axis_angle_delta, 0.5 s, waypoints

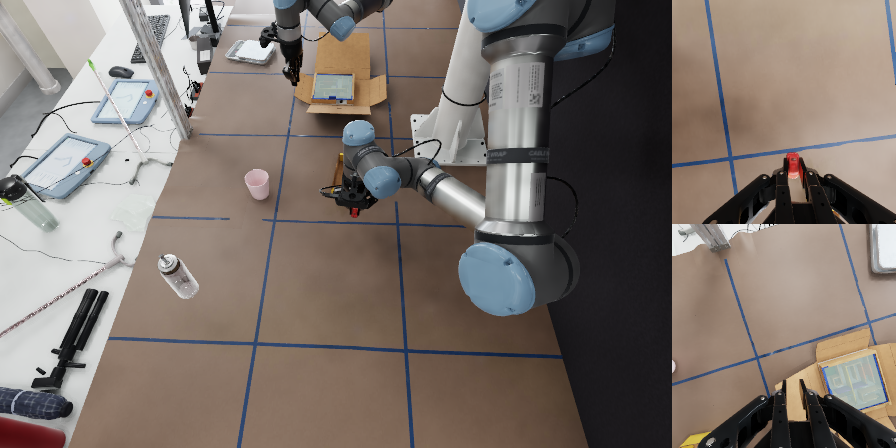R 563 -104 177, -1 -4 -100, -28 -96 4, 23. L 342 403 79, 0 0 -100, 99 -15 0, 20. Camera 372 1111 1020, 2 -57 -82, -100 -3 -1

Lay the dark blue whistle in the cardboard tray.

right position: 0.5 -0.8 0.5; rotation: -0.06 -0.04 -1.00 0.3; gripper: 2.3
left position: 0.1 0.0 0.1; gripper: 0.0
